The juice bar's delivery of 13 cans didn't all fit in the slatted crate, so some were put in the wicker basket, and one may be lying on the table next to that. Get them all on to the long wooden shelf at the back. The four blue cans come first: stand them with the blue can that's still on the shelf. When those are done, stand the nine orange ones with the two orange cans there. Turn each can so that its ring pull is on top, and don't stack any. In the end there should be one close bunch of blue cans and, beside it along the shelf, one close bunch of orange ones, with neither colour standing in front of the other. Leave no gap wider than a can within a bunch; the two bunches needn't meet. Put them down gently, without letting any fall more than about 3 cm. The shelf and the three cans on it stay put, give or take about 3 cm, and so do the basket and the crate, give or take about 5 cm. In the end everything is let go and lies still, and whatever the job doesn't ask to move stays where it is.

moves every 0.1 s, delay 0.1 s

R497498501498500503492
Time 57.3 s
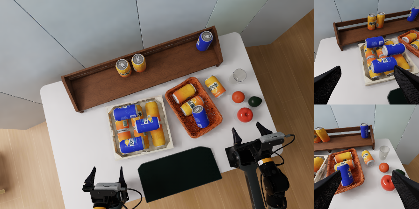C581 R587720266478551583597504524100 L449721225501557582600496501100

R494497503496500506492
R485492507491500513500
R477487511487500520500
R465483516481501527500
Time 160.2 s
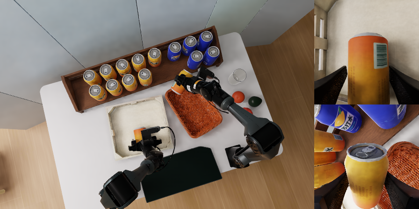C581 R524750324458581541583553483066 L476782253467589531594527522076

R478484527537472491490 L500502500500500499460
R474487526539473491490 L500502500500499499460
R471491525540473490490 L500501499500499499460
R467495520541473491490 L500494500500499499460
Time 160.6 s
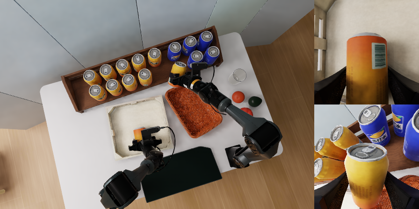C581 R518746330450568554587544523066 L476782253468589531594526522066

R463495516542473493490 L501487501
R462495511543475497490 L501473501
R461493507544477501490 L501459501
R469494505540483505490 L501457502
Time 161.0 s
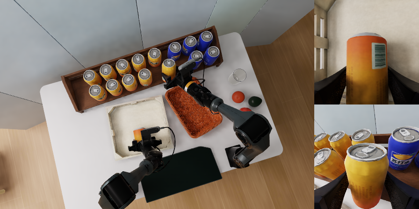C581 R506749333436545562574516565066 L476777252468590529594526522066

R477494503535488508490 L501462502
R487500503524493508490 L502475501
R494506502516497507490 L503484502
R498506501510499505490 L504489503
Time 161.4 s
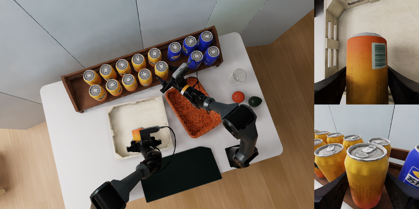C581 R500752334427527563566502575066 L475770252467590529594527522066

R500504501507500504490 L505490503
R502498502505500503490 L505490504
R503494502505500503490 L504491504
R503494502504501503490 L503493503
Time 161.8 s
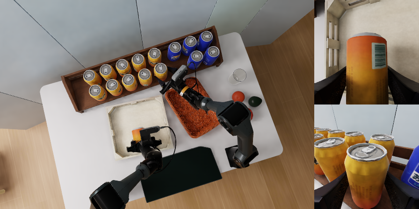C581 R499755333426523563565500576066 L476769252468590529594527522066

R502494502504500503490 L502496502
R502494502504500503490 L501498501
R502494502504501503490
R502494502504501502490
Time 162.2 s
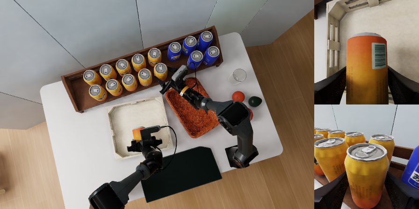C581 R499755333426522563565500576066 L476768253468590531594526522066

R502495502503500502490
R501496501
R502498501
hold
